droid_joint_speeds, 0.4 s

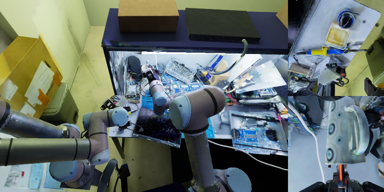R joints 117 -44 103 -226 -102 5, 667 32 180, 95 24 -19, -23 97 3, 15. L joints 17 -108 143 -121 -56 -98, 351 214 122, 53 23 -82, -40 92 0, 87. Camera -85 32 992, 54 3 -84, 8 -100 2

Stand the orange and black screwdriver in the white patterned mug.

[0.00, 0.00, 0.00, 0.00, 0.00, 0.01, 0.70, 0.00, 0.00, 0.00, 0.00, 0.00, 0.00, 0.00]
